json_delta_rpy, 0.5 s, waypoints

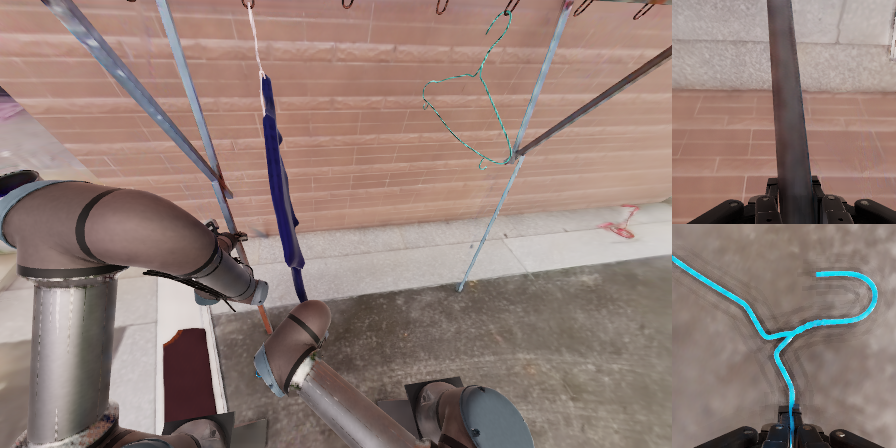R 262 173 39, 0 0 -100, -92 -40 0, 4. L 666 324 594, 76 4 -64, -5 100 0, 28. Camera 67 6 1356, 63 -12 -77, -12 -99 5

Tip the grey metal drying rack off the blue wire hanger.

{"right": {"position": {"x": 0.1, "y": 0.1, "z": 0.1}, "grip": 0.00}, "left": {"position": {"x": 1.1, "y": 1.1, "z": -1.4}, "rotation": {"roll": -0.8, "pitch": -0.9, "yaw": -0.4}, "grip": 0.66}}
